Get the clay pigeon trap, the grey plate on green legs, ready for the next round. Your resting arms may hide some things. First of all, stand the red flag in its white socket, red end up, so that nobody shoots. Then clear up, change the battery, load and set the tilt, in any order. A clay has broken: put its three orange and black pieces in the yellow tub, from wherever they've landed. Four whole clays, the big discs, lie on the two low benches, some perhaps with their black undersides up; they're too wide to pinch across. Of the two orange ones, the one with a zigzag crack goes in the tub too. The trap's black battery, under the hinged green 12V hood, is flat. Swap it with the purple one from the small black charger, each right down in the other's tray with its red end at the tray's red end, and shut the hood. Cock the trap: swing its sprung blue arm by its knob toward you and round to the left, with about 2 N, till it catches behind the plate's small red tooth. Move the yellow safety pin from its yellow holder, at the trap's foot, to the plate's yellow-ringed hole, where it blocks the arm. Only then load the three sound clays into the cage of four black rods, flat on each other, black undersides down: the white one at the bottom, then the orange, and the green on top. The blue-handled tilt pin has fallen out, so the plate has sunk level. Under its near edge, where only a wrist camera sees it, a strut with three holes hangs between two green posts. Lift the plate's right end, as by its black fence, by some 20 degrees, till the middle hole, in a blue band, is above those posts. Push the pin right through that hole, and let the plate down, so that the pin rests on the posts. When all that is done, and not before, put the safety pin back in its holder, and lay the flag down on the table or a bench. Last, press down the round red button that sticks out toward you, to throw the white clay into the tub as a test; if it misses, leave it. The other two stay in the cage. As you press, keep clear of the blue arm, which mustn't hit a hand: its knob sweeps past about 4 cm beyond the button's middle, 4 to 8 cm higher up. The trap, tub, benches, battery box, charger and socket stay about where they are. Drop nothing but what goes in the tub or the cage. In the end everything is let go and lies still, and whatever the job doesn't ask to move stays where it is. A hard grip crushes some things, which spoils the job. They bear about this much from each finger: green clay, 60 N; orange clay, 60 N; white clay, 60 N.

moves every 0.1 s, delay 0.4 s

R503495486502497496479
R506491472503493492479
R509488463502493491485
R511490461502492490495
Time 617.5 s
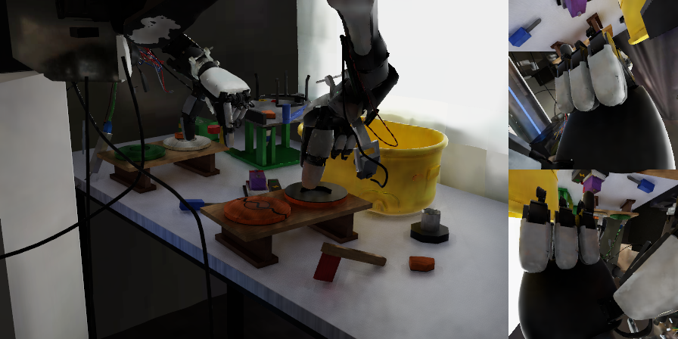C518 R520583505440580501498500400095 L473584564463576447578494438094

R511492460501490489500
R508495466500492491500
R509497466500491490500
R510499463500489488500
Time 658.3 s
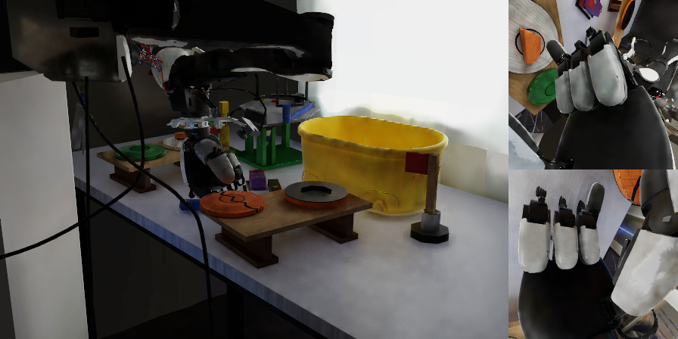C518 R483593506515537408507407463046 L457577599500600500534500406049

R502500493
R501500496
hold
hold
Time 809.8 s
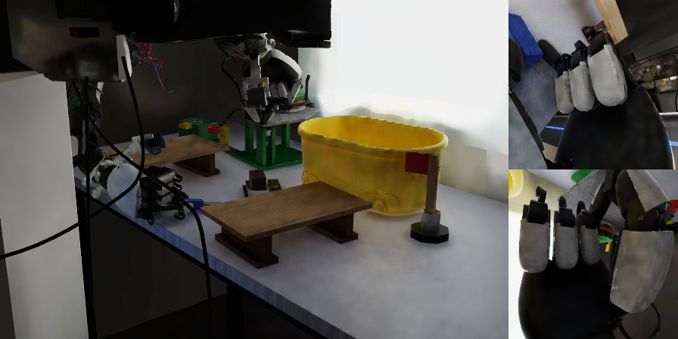C518 R499575575464590523421484440009 L462603525569568527537500407017

R498491502496501498494 L510481534503497497490
R498491502496501498494 L511485536502497497490
R498491503496501498494 L511488537503497496490
R498491503496501497494 L512490539504497496490
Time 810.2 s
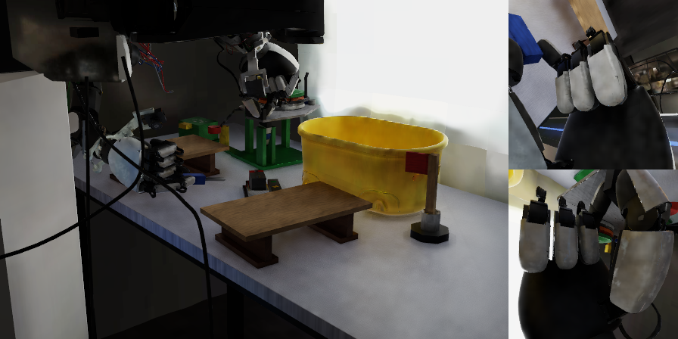C518 R499572576467593518421484441009 L464593530569567529539500408017

R497490503495501497494 L512492540503497496490
R497491503496501497494 L512492538503497496490
R497491504496501498494 L511491538503497496490
R497491504496501498494 L511491539503497496490
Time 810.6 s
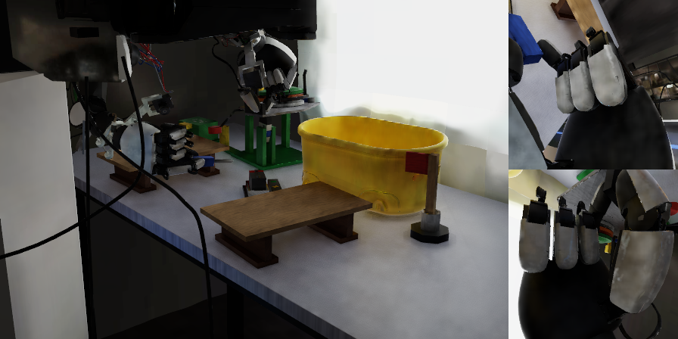C518 R498569576471595512420483442009 L468588543569565533543500410017

R497491504496501498494 L511492538503497496490
R497491504496501497494 L511492538503497496490
R497491504496501497494 L511492537503497496490
R497492505497501498494 L510492535503497497490
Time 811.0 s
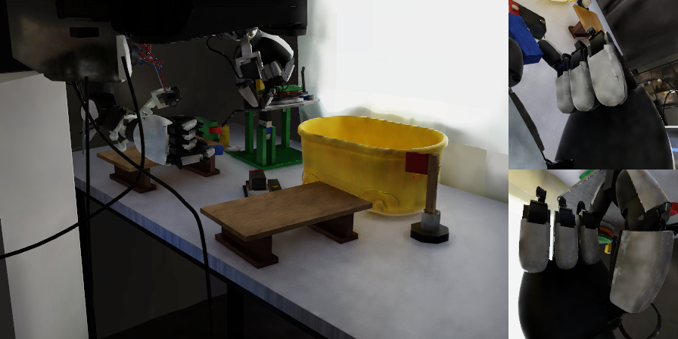C518 R498567577474596507420482443009 L471587555570562536546499411017

R498494504 L507494524502498498490
R498495503499501499494 L505494519502499498490
R498496503498501499494 L505494517501499498490
R498495503 L505494517
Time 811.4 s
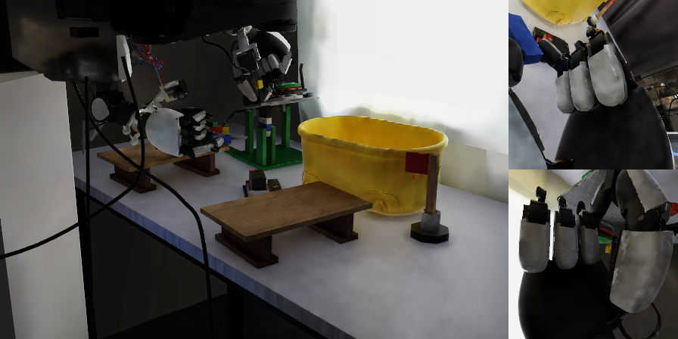C518 R497564578478598501419482444009 L475585568570559540550499413017

R498496503499500499494 L504495515501499498490
R499497503 L503495513
R498497503 L503496511501499498490
R499497502500501499494 L503496509
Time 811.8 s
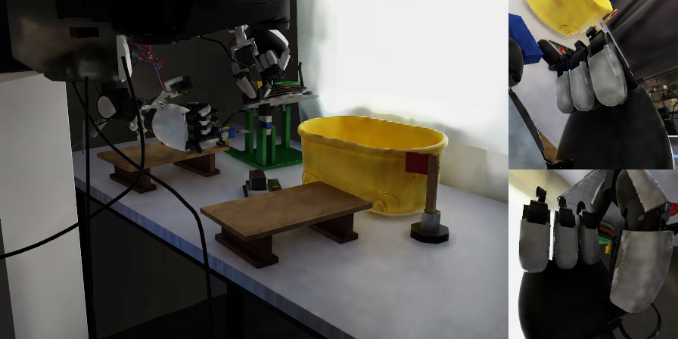C518 R496563579480598497419482445009 L477584576570558542552499414017

R499497502 L503497509
R498497502499500500494 L502497508501499499490
R498497502 L502497507
R499498502 L501498504
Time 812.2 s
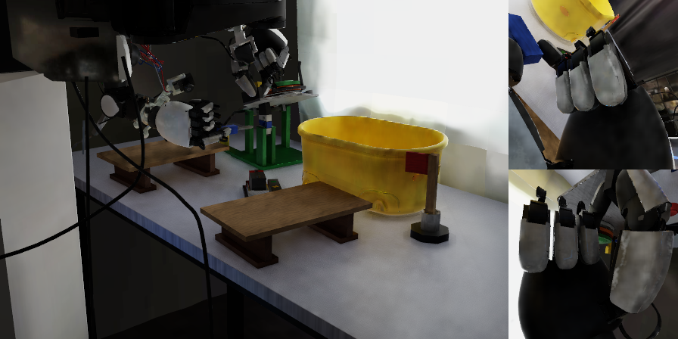C518 R496562579481598496418482445009 L478583579571556543552499415017

R499498502 L501498502
R499498501 L501498501
R499499501 L500498501
L500498501
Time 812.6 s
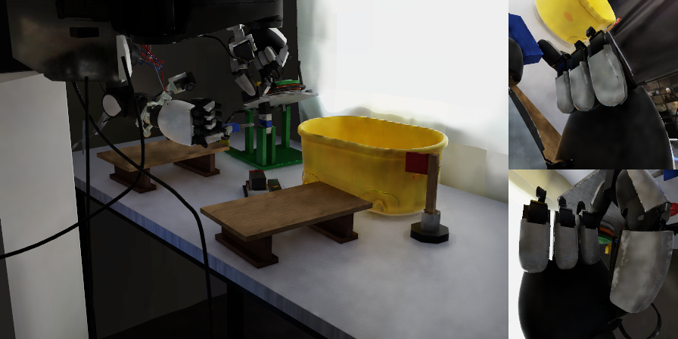C518 R496562579482598495418482445009 L479582581571556544553500415017

hold
hold
hold
hold
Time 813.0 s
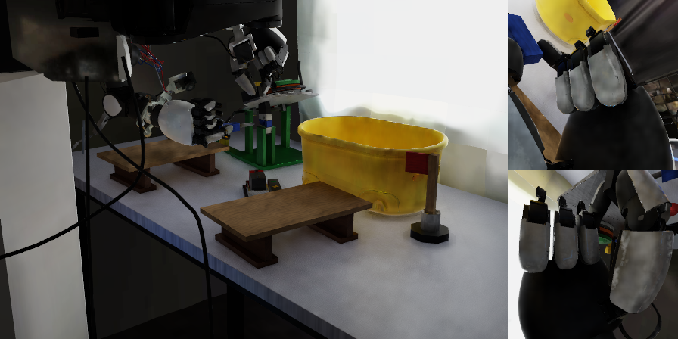C518 R496562579482598494418482445009 L479582582571555544553500415017

L501501501
L503502503
L508501506
L512501508
L514500509
L515500509
L514501508
L512501507
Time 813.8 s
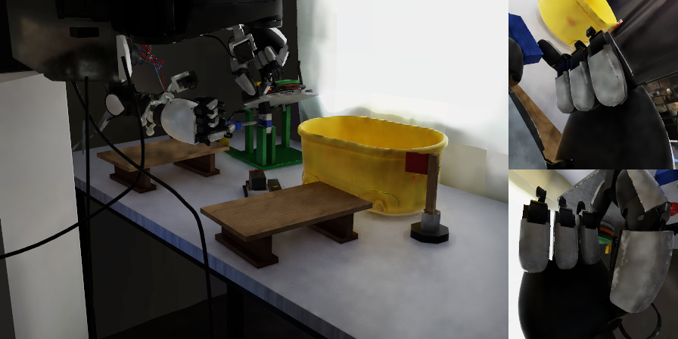C518 R496562579481598495418482446009 L481582584571555544553500415016

L510500507
L507500504
L506500504
L506500504
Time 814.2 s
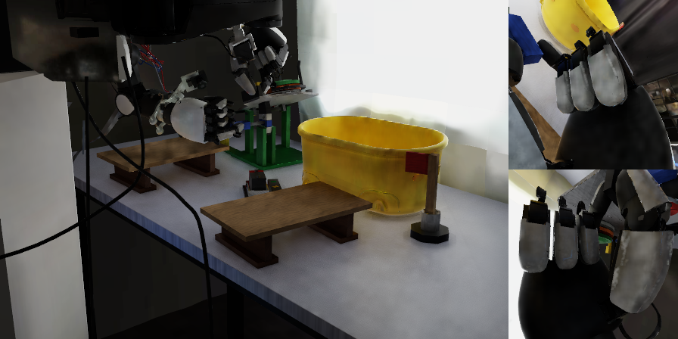C518 R496561579481598495418482446009 L485582586571556543553499415016

L507500505
L508500505
L506500504
L503500502
